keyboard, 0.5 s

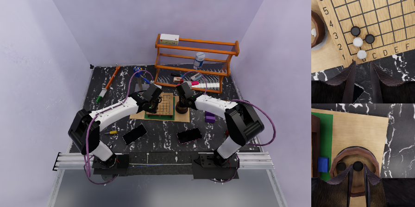R 152 794 467, 0 78 62, 100 -2 2, 16. L -45 742 400, 19 84 51, 94 0 -34, 21. Camera 845, -3 86 51, 100 4 0

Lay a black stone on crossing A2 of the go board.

R> a61 r49 s17 k1 q27 l1 x16 L> a98 r11 w25 q10 x1
